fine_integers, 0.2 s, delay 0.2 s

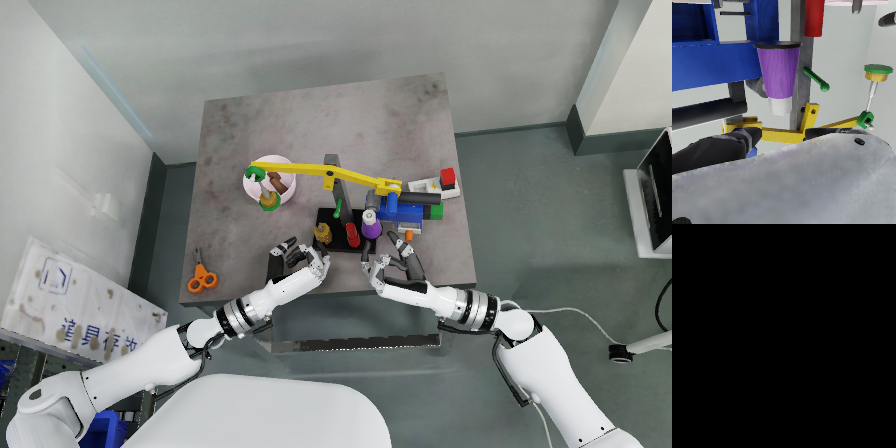R 477 -54 152, 88 47 5, -47 88 1, 33, tips -39 123 190, -45 174 208, -50 121 152, -70 125 143, -91 130 136. L 501 93 78, 98 -13 -17, -13 -99 1, 42, tips 21 90 202, 22 167 214, 33 118 159, 55 122 155, 77 127 151. Camera 123 -129 908, 44 18 -88, 9 -98 -15
47704,-5422,15210,-3643,14873,3949,3340,-3920,12277,19007,-4456,17398,20760,-4999,12138,15192,-7033,12506,14333,-9103,13035,13582,50100,9296,7774,23293,-1462,19695,4151,2112,9035,20211,2191,16701,21417,3302,11806,15919,5481,12173,15458,7668,12679,15099

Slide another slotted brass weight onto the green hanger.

47717,-5443,15218,-3646,14885,3941,3752,-3915,12329,18992,-4461,17356,20760,-4999,12138,15192,-7030,12506,14326,-9103,13035,13582,50366,7981,6154,23442,-1032,19778,4113,2117,9117,20209,2196,16627,21413,3302,11806,15919,5481,12173,15458,7668,12679,15099
